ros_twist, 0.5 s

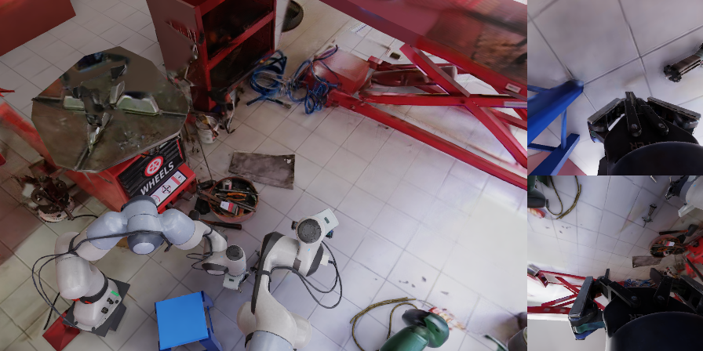R 349 -432 -99, 49 -1 -87, -1 100 -2, 88. L 246 -147 -618, -2 1 -100, 72 -70 -2, 7. Camera -377 -455 1252, 55 16 -82, 28 -96 0

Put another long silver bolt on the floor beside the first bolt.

right_twist: {linear: {x: 0.000, y: 0.000, z: 0.000}, angular: {x: 0.00, y: 0.00, z: 0.00}}
right_gripper: {position: 0.088}
left_twist: {linear: {x: 0.000, y: 0.000, z: -0.064}, angular: {x: 0.00, y: 0.00, z: 0.00}}
left_gripper: {position: 0.000}
